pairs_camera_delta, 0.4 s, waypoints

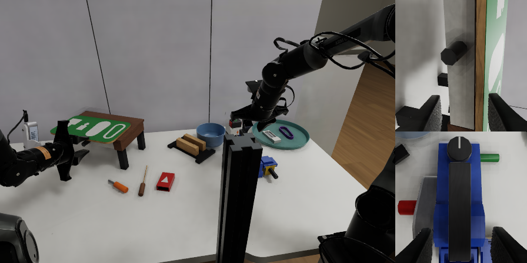R 166 -10 708, -9 58 81, 97 -12 19, 41. L -337 40 690, 25 -17 95, 8 -98 -20, 34. Camera 498, 0 -87 -50

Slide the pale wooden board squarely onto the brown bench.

R: position x=+0 y=+0 z=+0 grip=+1 | L: position x=+1 y=-4 z=-7 rotation rx=+9.4 ry=-6.1 rz=+31.5 grip=+1
